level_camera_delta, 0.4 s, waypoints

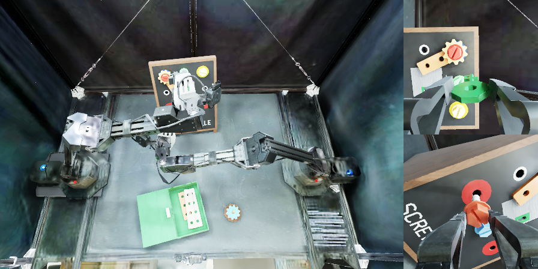R -127 802 468, -4 22 97, 22 -95 23, 23. L -91 597 484, -32 41 86, -4 -91 42, 40. Camera 962, 0 90 44, 100 0 0

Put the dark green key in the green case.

R500494502500500502477 L502502500500501501460
